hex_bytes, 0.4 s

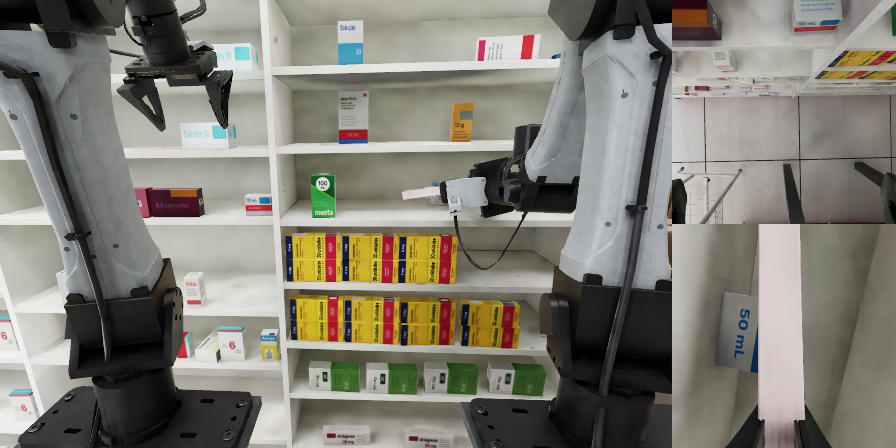R 277 112 695, -18 11 98, -18 -98 8, 14. L -224 -22 541, 3 90 44, 100 -1 -5, 98. Camera 173, 0 26 96, 100 2 0

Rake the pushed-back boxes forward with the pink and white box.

7107BF79182E7A9813E6E800800800800800800000
